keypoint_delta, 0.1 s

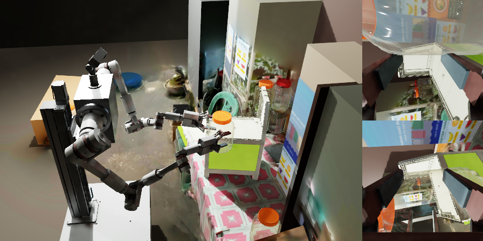R 241 1015 1318, 79 17 59, -17 98 -6, 64. L 196 1014 1454, 98 18 -1, -18 98 -5, 62. Base. Head -11 43. Camera 1467, 0 56 83, 100 0 0

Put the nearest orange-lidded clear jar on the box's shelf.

R519483522497504504499496503 L516485523502493501499502500 E500499
